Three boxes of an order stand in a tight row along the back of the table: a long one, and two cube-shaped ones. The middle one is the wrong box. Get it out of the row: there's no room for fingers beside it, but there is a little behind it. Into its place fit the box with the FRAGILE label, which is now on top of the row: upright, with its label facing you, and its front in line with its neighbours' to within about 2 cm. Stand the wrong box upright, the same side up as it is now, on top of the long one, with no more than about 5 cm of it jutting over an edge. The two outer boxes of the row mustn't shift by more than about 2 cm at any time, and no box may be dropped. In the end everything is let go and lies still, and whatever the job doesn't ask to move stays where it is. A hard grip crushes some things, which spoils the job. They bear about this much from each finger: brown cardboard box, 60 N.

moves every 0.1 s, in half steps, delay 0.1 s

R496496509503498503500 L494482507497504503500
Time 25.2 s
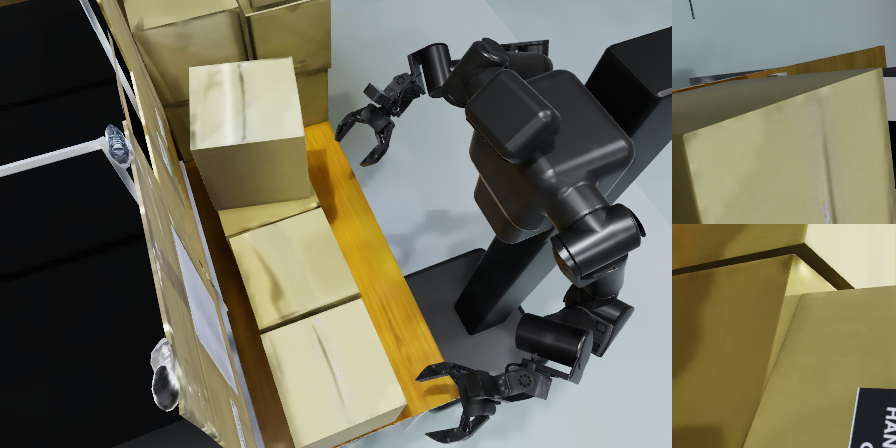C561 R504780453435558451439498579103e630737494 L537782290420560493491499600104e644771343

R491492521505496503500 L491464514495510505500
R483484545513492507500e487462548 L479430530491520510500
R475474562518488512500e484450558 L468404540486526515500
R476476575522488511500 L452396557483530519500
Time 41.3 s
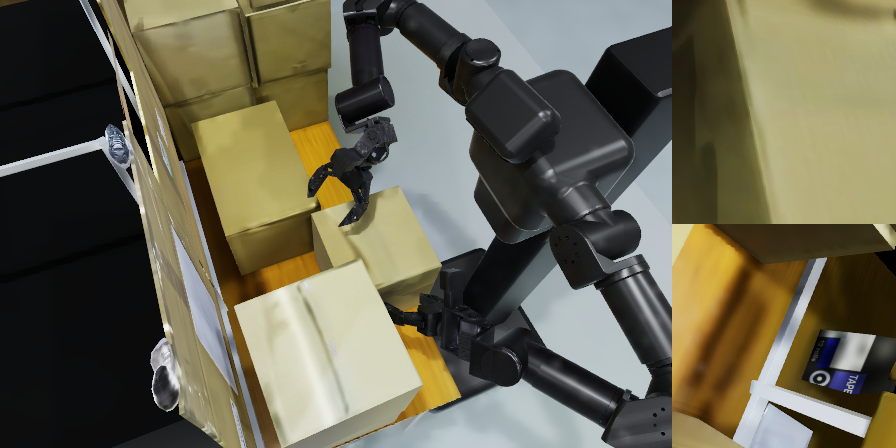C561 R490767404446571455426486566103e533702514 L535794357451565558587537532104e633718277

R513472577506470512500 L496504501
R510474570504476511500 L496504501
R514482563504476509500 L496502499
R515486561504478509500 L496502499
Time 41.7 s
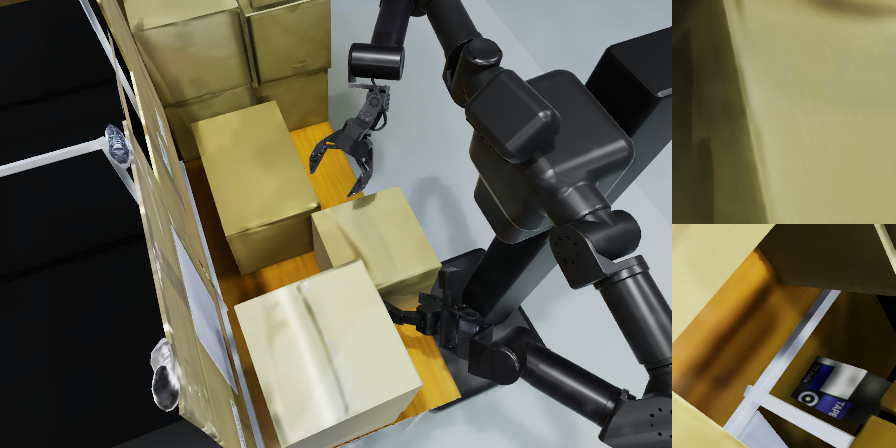C561 R492763417452569446416480550103e554700526 L535795358451565558587537532104e633719277

R515494557504478509500 L496504499
R520502554504478507500e608510511 L496504499
R527520551505476505500e598504504 L496504499
R527526543503474507500 L496504499
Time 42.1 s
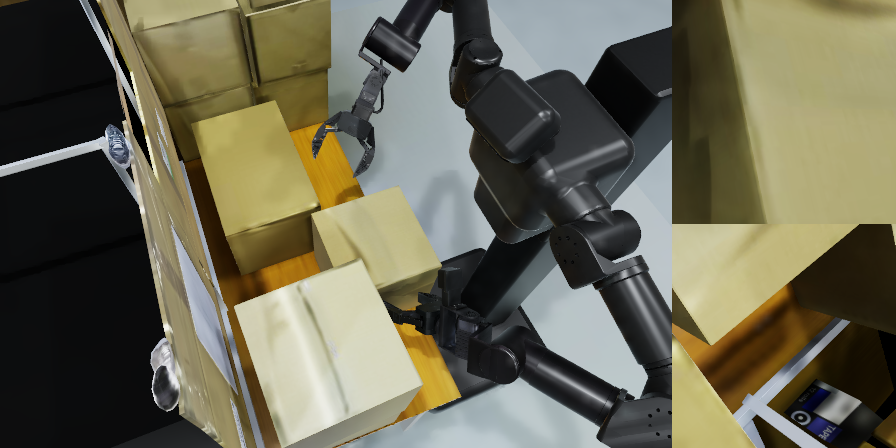C561 R495762428457568440410471532103e575700530 L534795358451565558587537532104e633720277

R531558534504472507500 L496504501
R534580522506468508500 L496504501
R541604501509460506500 L493504503
R537614484508454508500 L493504503
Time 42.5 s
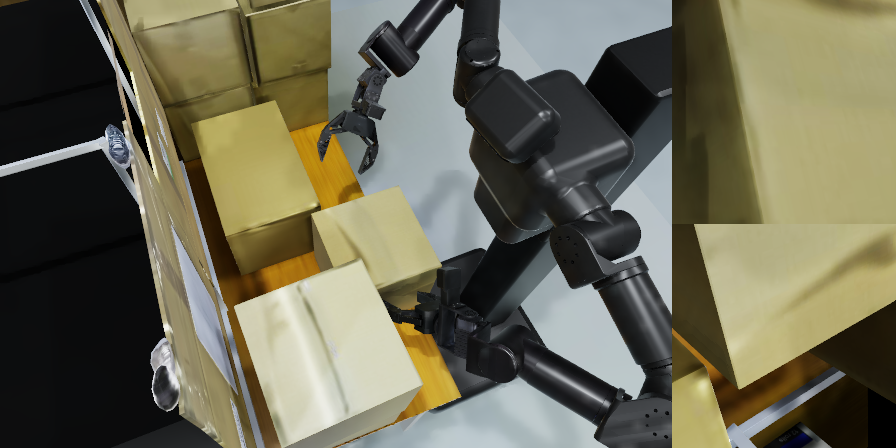C561 R500772432466567434408461508103e581699530 L534796359451565558587537532104e632721277

R535616473508454508500 L493504503
R529612472510454511500 L496504501
R524582477506466508500 L496504501
R516558485503478503500 L496504499
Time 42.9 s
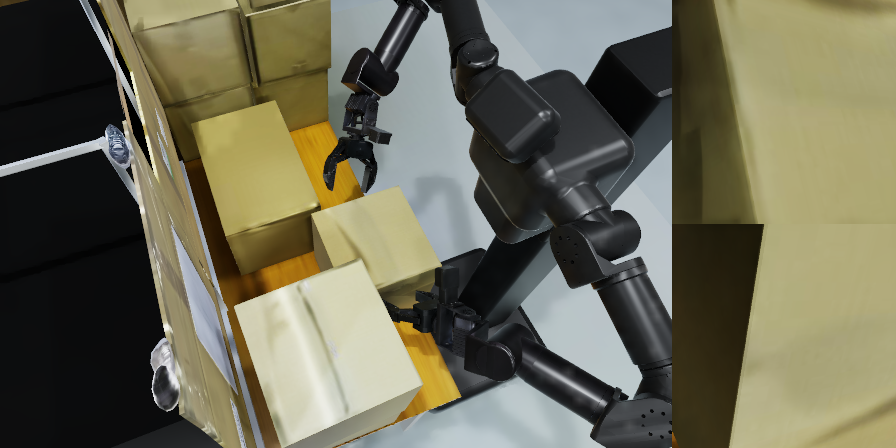C561 R506795426484569429415453474103e563702528 L533797360451565558587537532104e632723278

R510530494502488500500 L496502499
R504512499 L497502497
hold
hold
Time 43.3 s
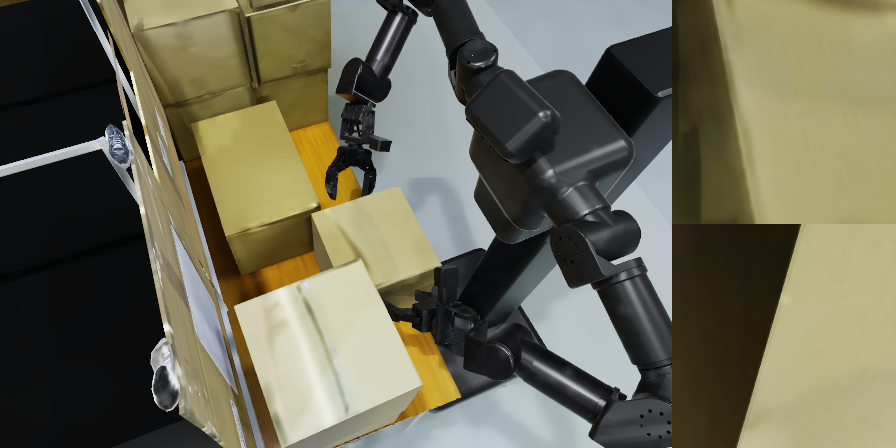C561 R508799426488569429417453469103e557704527 L533797360451565557587537532104e632724278

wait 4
R504500493 L499500504
R506500483 L497500512
R514498466 L493498523
R519496455 L490496533
R518496459 L491496531
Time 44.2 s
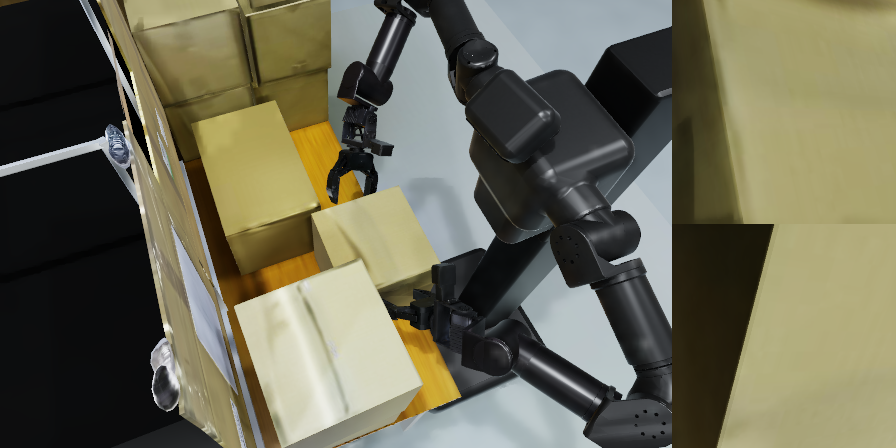C561 R509799420487570429417454469103e555704526 L531797363451566557587537533104e630727279

R513496470 L494496525
R510488482 L495486521
R512476484 L498474524
R511444486 L498442528505504503500
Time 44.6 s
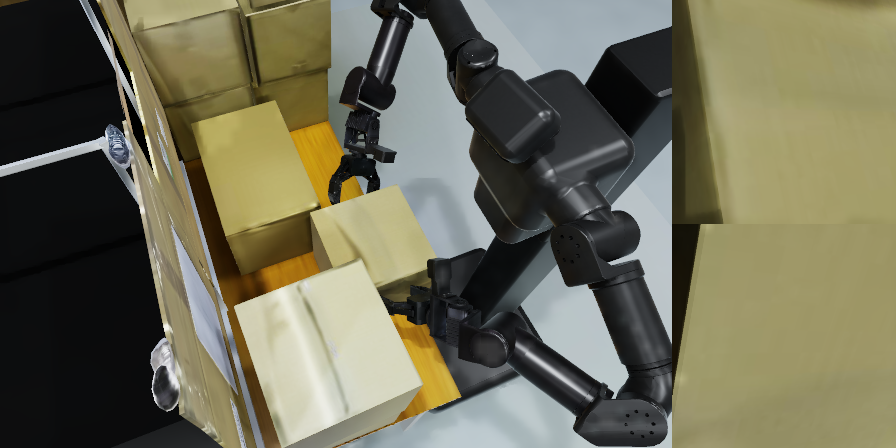C561 R509799419486571431416454469104e555704526 L531798364451567555587536533105e629729279

R509416488496498501500 L495414530507506506500
R508388481 L493390523508506508500
R511376478495498503500 L497378520510506509500
R510368474497496505500 L496372516512508509500
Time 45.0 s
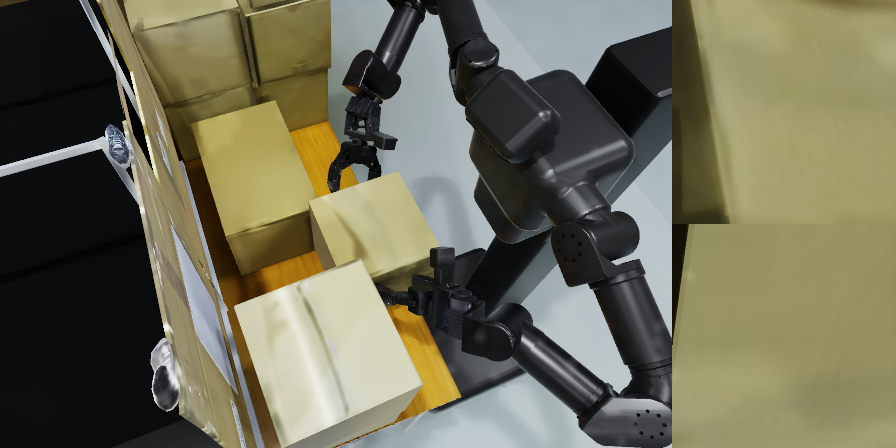C561 R509783421485573433416455470104e564702529 L530780367451564559587536533105e628723277

R512368474497496505500 L498374516512508509500e509454490
R510368474495494505500 L500374516510508509500e508454492
R514370477495494503500 L504378517510506509500
R513370478497494505500 L504376517510508509500
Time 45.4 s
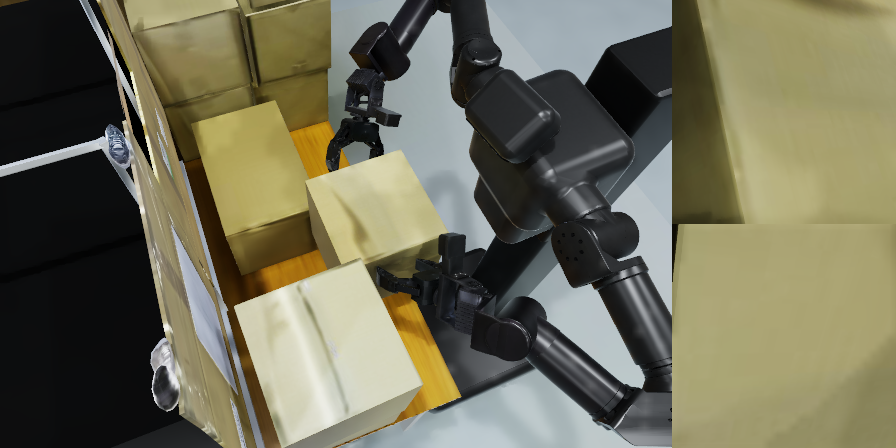C561 R508763421485573434415456471104e572701530 L529760367451559564587536533105e630714275

R513372480498494508500 L504374517510508509500
R510376482498494508500 L507376516510508509500
R510380482498494508500 L507378516510508509500
R510408484499494506500 L507408514508508508500
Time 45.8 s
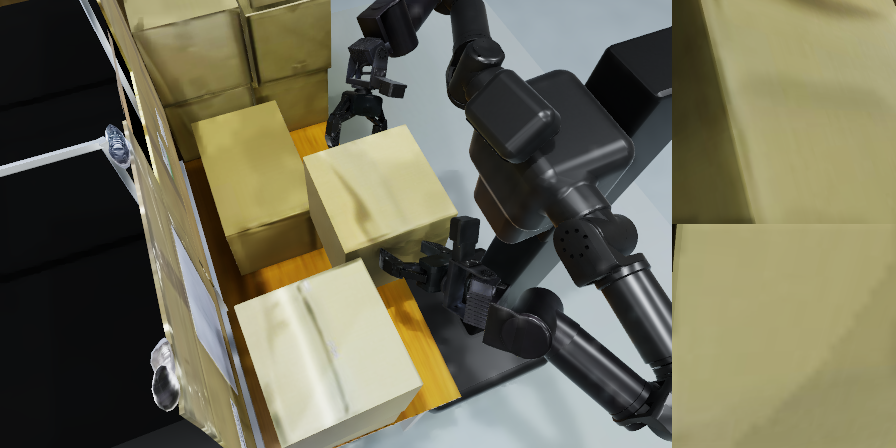C561 R508737421484574435415456471104e572702530 L529735368451553570587536534105e631705274

R509434486499494506500 L506434512506506508500
R511466488497494503500 L509466512505506503500
R511484488497494503500 L509482512
R512494491 L510494511
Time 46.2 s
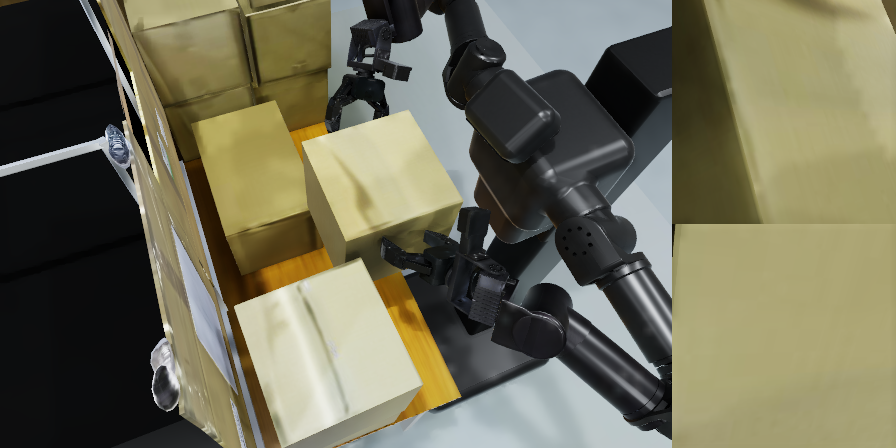C561 R508730421482574435416454471104e569702529 L529727367451550571586538533105e632702274

R511496490 L511496513e496510499
R511496490 L509496512e494512499
R510498492 L509500512
R511498490 L509500512
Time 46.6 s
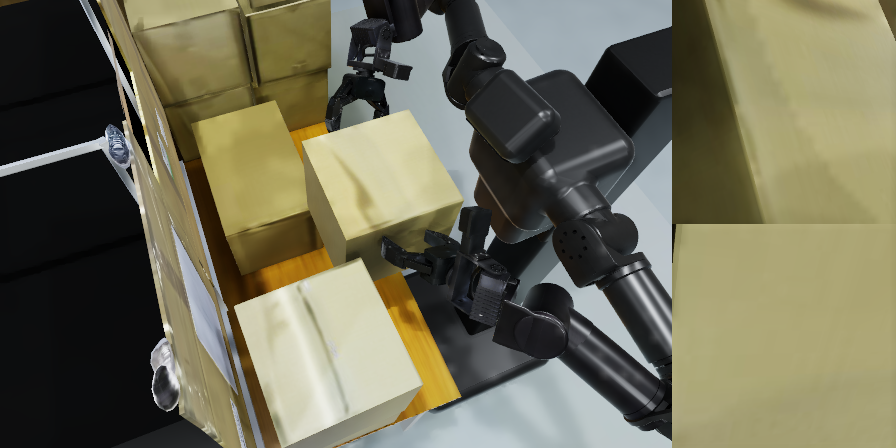C561 R508729421482573434417454470104e569702529 L529727367451550572586538533105e632702274

R511496490e492506498 L509498512
R511496490 L509498512
R511498490 L507498512
R511498490 L509498512
